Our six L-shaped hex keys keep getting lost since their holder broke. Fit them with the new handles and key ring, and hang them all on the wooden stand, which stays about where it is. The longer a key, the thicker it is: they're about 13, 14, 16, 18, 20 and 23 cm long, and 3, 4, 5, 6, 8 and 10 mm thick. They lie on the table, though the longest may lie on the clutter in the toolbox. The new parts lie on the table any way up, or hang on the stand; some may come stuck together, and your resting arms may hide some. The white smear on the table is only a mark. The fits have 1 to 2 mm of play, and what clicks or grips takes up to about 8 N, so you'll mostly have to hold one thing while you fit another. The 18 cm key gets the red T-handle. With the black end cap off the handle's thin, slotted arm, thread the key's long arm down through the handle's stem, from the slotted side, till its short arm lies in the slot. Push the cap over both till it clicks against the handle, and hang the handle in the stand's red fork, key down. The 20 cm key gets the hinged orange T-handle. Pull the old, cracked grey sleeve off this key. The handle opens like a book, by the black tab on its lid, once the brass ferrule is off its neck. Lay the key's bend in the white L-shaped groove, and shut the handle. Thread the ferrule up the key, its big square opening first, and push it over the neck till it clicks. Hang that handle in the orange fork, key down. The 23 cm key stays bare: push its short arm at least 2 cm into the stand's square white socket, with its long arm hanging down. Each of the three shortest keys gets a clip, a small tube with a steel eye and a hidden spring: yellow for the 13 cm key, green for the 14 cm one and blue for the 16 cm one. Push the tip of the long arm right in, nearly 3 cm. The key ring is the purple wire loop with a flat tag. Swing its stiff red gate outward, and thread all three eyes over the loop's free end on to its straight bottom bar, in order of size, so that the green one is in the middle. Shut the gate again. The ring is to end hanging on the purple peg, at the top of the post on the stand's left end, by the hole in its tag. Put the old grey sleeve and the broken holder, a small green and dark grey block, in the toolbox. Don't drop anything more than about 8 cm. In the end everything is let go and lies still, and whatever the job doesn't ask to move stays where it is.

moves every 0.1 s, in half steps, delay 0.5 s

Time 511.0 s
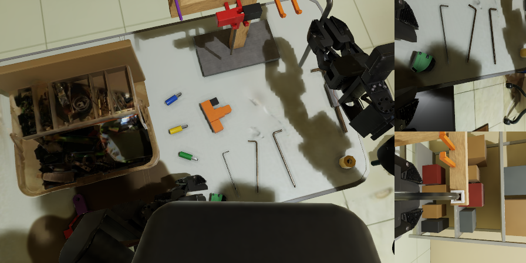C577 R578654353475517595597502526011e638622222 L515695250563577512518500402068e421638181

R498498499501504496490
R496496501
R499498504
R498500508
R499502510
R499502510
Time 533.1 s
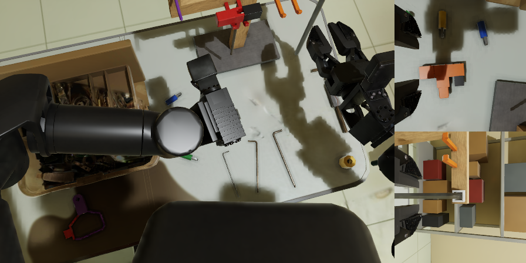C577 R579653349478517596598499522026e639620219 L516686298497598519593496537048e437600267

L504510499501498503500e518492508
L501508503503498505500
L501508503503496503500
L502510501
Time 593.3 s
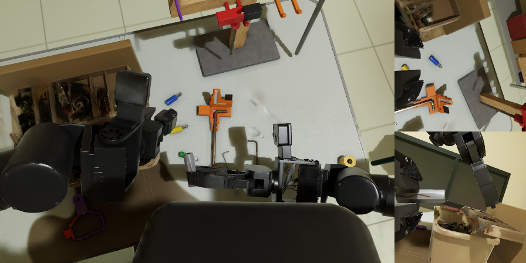C577 R500662264400501507503595531021e638619242 L484657299514579559598498479018e397592230

R480494504506496495490 L475486492506502500500
R478496503506496495490 L475488488506502500500
R478498503506494494490 L473490487506502500500
R477496505506494494490 L473492487506504500500
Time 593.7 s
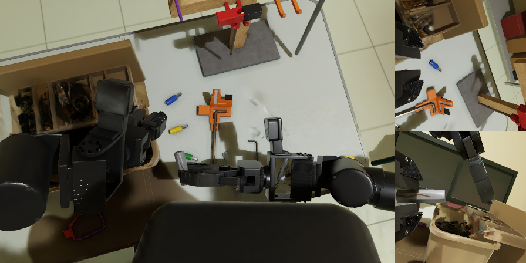C577 R496662265400505504506593535021e636622243 L479654296517577561597497477018e394590221

R477496505508494496490 L473492487506504500500
R478496503508494496490 L473492487504502499500
R479500506506496494490 L475490488505502497500
R480500504504496493490 L474490490506502500500
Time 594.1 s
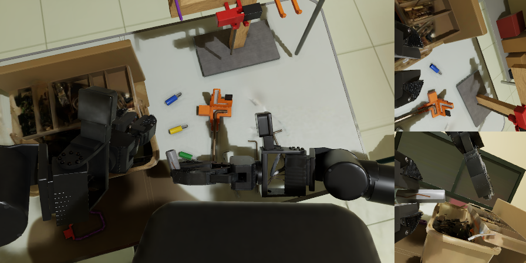C577 R492662266400509501509592539021e634624246 L475652294519575564597497475018e391587211

R479500502506494494490 L473494487506502500500
R479500502506494494490 L476498484
R480502504506494494490 L474502481504502499500
R480502504506494494490e479518508 L477502480
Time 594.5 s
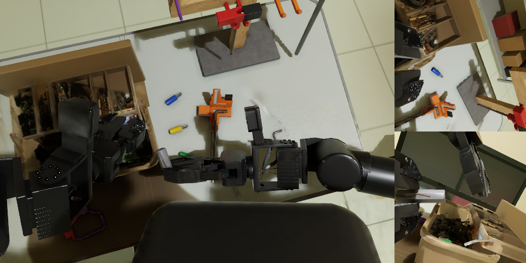C577 R488661267401513498511589544021e630626249 L470651291521572566596497472018e390585200

R479502506506494494490e477518507 L473502479504502499500
R479500508506496495490 L474500481504502499500
R479502508506496494490 L474502481504502499500
R480502504506496494490 L478500483
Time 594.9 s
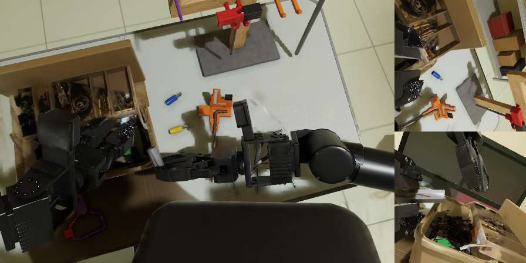C577 R483661268402518495514587548021e627628252 L465649289523569568595497470018e391583189

R480502502504494493490 L477504480504502499500e516472455
R480504502504494493490 L479506481e518470457
R479502506506494494490 L476512476503502499500
R478504503506494494490 L479508479
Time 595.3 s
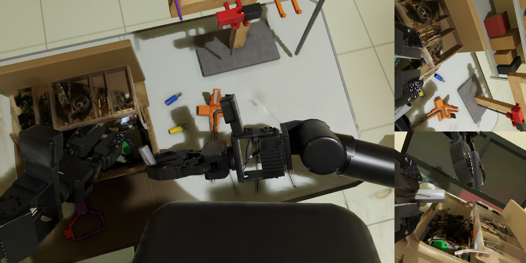C577 R479662269403523492516584552021e623631254 L460649285525567570595497468018e393580178

R478504503506496494490 L476510476504500499500
R478504503506496494490 L478510478
R479504502506494494490 L476512476503502499500
R480504502504494495490 L479510479
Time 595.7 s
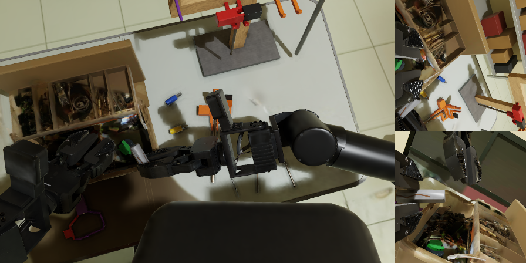C577 R475662270405528490518581556021e618633258 L456650281528564572594498466018e397576169

R480504504504494495490 L478512478503500499500
R480506504506494494490 L479512479504502499500
R480504504506496494490 L478514476e512476487
R480506504506496494490 L480514477503500499500e511476491
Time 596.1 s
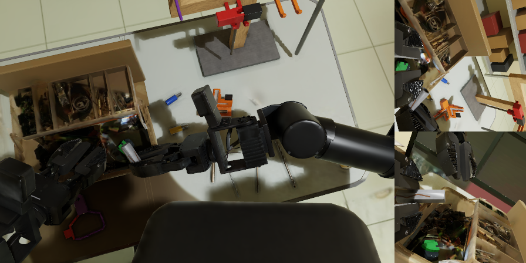C577 R471663270406533488520577560021e613634262 L452651277529561573593498464018e401572161

R480506502504494493490 L481514475503502499500
R480506504505494491490 L479516474
R479506506507494492490 L480514477503502499500
R480504504506494494490 L482514477
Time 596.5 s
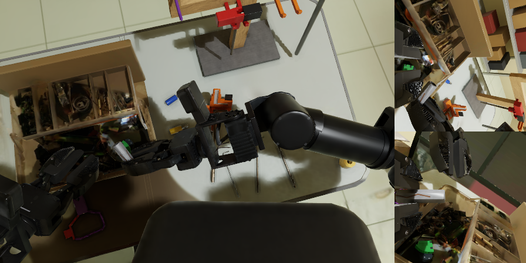C577 R467664271408537486520574564021e607635266 L449652273531559575593498463018e405569156

R480506502506496494490e467504511 L480516477502502501500
R480506502506496494490e467504511 L482514477504502499500
R480506504506494494490 L480514477
R479506508506494494490 L481514475503500499500
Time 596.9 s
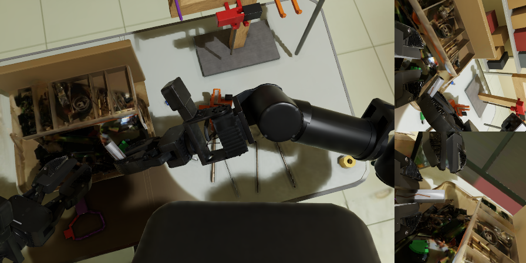C577 R463664272411542484522571567021e601635270 L445654269533557575592498461018e407566154

R479506506506494494490 L480512477503502499500
R480506504504496493490 L480514477503502499500e499494502
R480508504504496493490 L480514477e499496504
R480508502506494494490 L485516474502502501500
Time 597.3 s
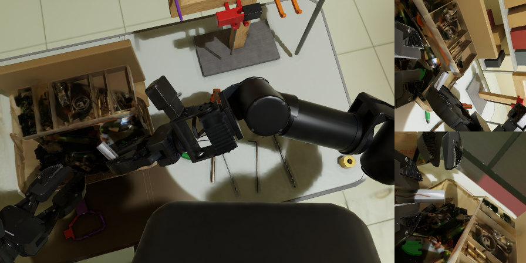C577 R459665273413547483522567571021e595635273 L442656265534554577591499460018e409565152

R477508505507494492490 L492510485
R475508507507494490490 L495506494
R473508506509492490490
R473508506509492492490
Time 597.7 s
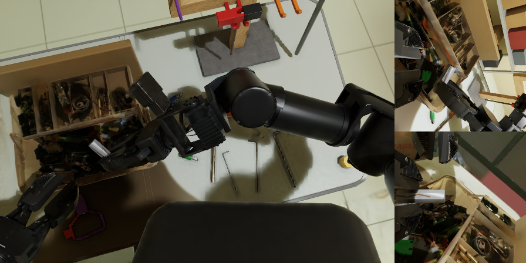C577 R454666274416551482523563575021e588634277 L438658260536552578591499459018e410564151

R472508508507494492490
R475510507507494490490
R479516506507494492490
R484524503506496494490
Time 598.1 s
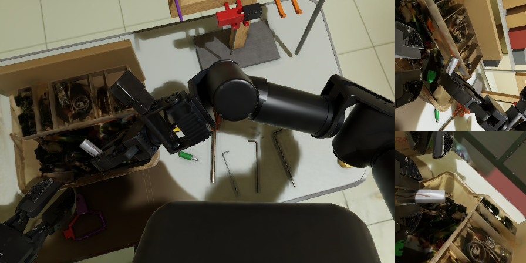C577 R449667275420557482523558579021e580631280 L436660258536552578591500458018e410564151

R486530504504496493490
R485528500504494495490
R484526503504496495490
R487526502504496493490e477478512
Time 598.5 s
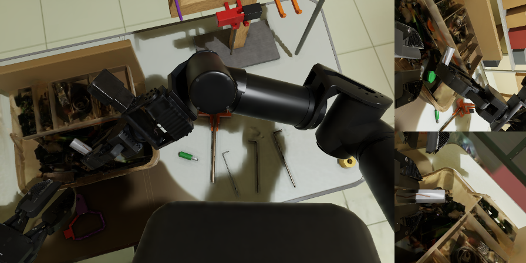C577 R444669276424562481522552583021e571628283 L436660258536552578591500458018e410564151

R494524500e488482511
R499524502
R503526499
R501524498
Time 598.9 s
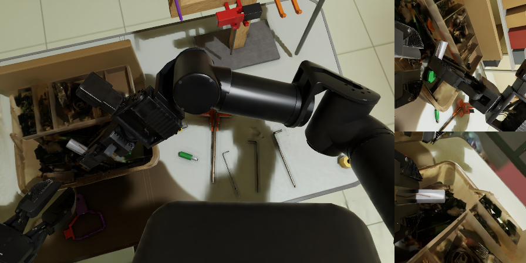C577 R441674277427566481522548585021e566626284 L436660258536552578591500458018e410564151

R501522498
R501520498
R501518496
R501516496e503494505
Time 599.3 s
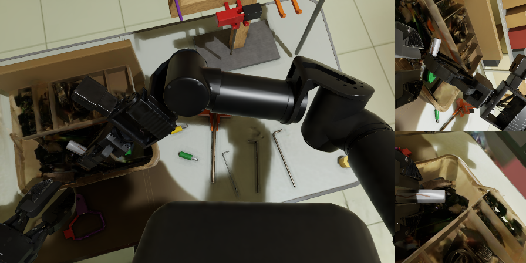C577 R439678278429568482521546586021e564624285 L436660258536552578591500458018e410564151

R499514496e502492507
R502514501
R502512501
R502510501
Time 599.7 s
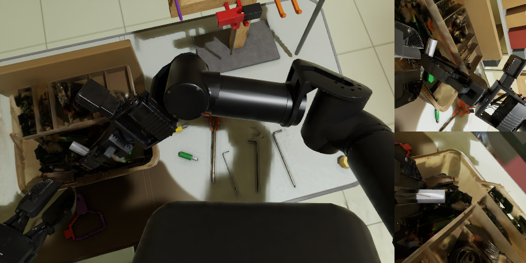C577 R439682278429568482521546586021e564625285 L436660258536552578591500458018e410564151

R500512500
R501514498
R501514496
R501512496
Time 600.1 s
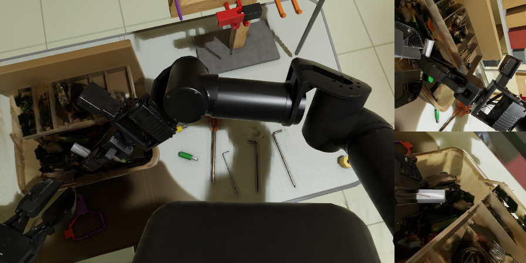C577 R439684278429568481521546586021e564624285 L436660258536552578591500458018e410564151

R501512498
R499512497e501494504
R499512496e500492506
R501508498
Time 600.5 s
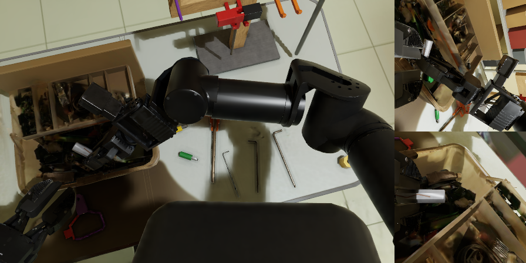C577 R439686278429568482521546586021e564625285 L436660258536552578591500458018e410564151

R502506501500500500514
R502502501500500500512
R502502501500500500510
hold
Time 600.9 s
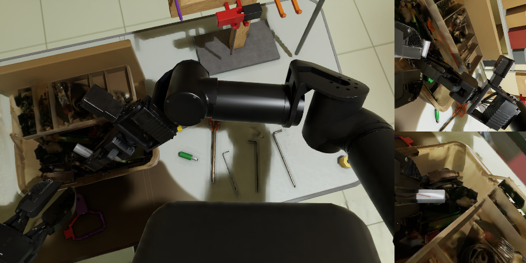C577 R439688278429568482521546586021e563624285 L436660258536552578591500458018e410564151

hold
hold
hold
hold
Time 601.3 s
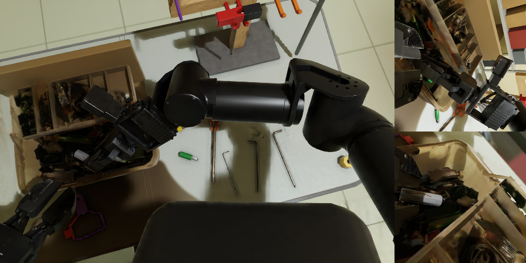C577 R439689278429568482521546586029e563624286 L436660258536552578591500458018e410564151

hold
hold
hold
R501460498
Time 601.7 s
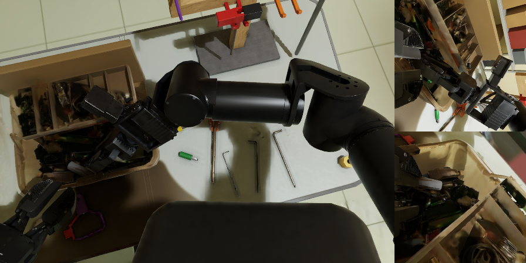C577 R439689278429568482521546586031e564624286 L436660258536552578591500458018e410564151

R501420498
R505398510503498503469
R515402518506498502469
R540440527510494501478
R555466532514490502495
R568488538515492500500
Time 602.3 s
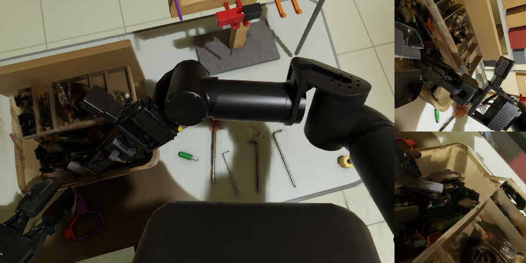C577 R440685277429568481522547586031e565623287 L436660258536552578591500458018e410564151

R541488522510494501500
R540488519510494501500
R553486525512490502500
R566488538515492500500
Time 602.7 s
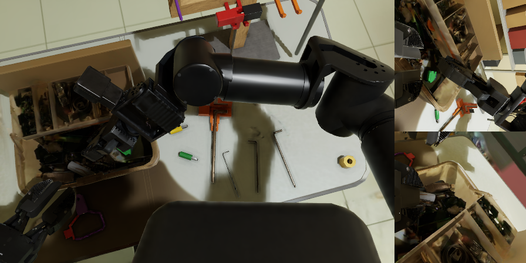C577 R445670280429568482518543588000e569617291 L436660258536552578591500458018e410564151

R543490522508494501500e536494499
R542490520508492501500e535496496
R553488525512492502500
R564488537515492500500
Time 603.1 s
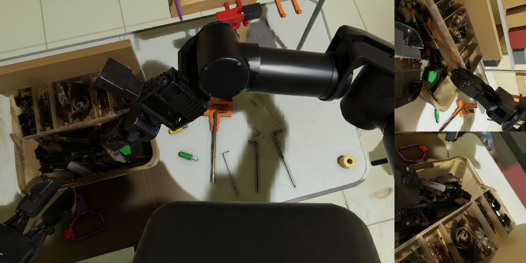C577 R456668286429569484513536592000e579614293 L436660258536552578591500458018e410564151

R540488519510494501500
R541492522510494501500
R552494527513490500500
R565496540515492499500
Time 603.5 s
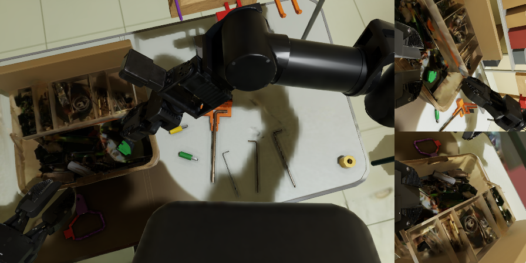C577 R467667292430570485508528596000e589611293 L436660258536552578591500458018e410564151

R541494523510494501500e538492487
R541500523510492501500e538496485
R550502527514490502500
R563504539516492501500
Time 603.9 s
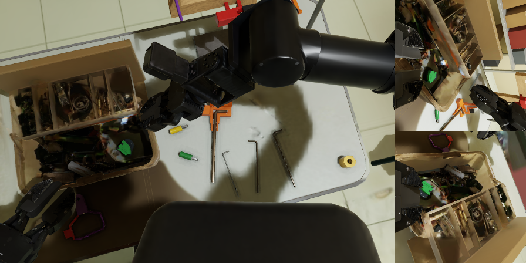C577 R477665297430570487503520598000e599608292 L436660258536552578591500458018e410564151

R542502520510494501500
R538506525510492501500
R547510532515488500500
R561516545517490499500
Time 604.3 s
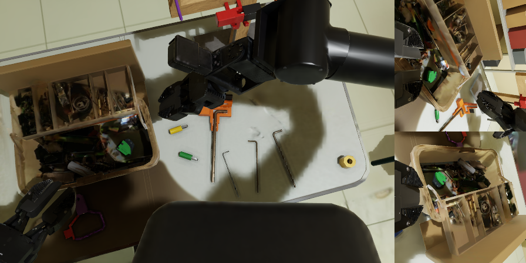C577 R487665304430571490497511599000e608605289 L436660258536552578591500458018e410564151

R540510527511494499500
R537518529512494502500
R543522537518488504500e524508476
R559534546517490499500
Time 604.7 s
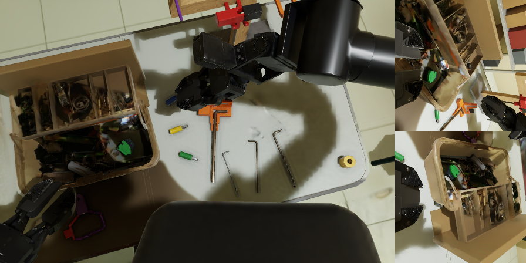C577 R497666309430571492490501599000e616602285 L436660258536552578591500458018e410564151

R537522529511494499500
R534522532513492500500
R541530536516488501500
R554538547518490502500
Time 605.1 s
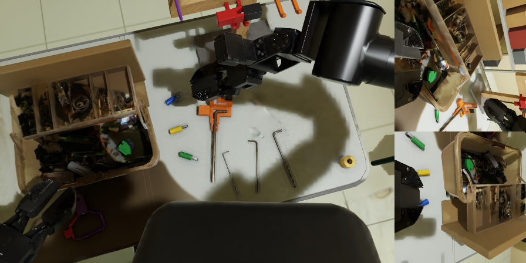C577 R506668316430571495483490598000e622600282 L436660258536552578591500458018e410564151

R538528531510494501500
R524538531511494499500
R513552538516490501500
R512548529510494501500
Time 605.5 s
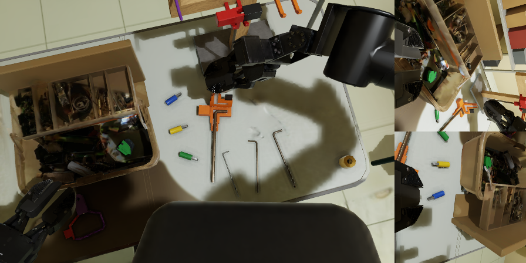C577 R514673323430571498475478594000e626601278 L436660258536552578591500458018e410564151

R499536497
R481528475
R480520452e507518485
R490510444e517512478
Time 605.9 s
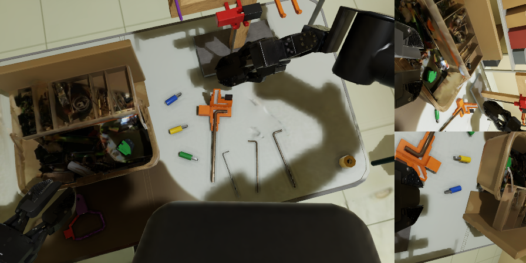C577 R520680330429571500468468589000e627603277 L436660258536552578591500458018e410564151

R496502446
R496502446
R496502467
R495504469
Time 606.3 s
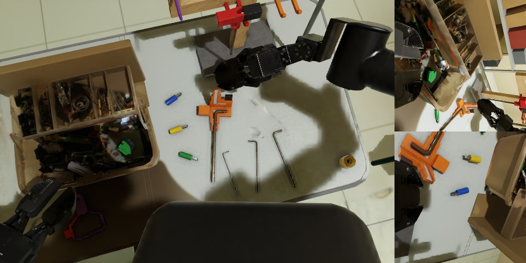C577 R519687329430571502467465588000e625606277 L436660258536552578591500458018e410564151

R499504470
R499506464
R498504480
R499504485
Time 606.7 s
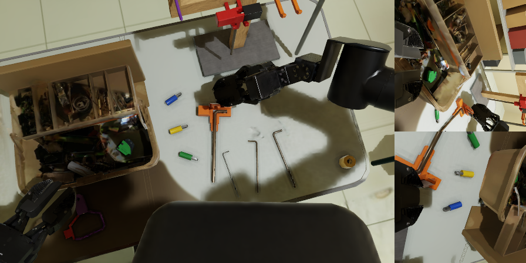C577 R519688319429571501467465588000e628606273 L436660258536552578591500458018e410564151

R500506487
R500510485
R501508490
R501506490
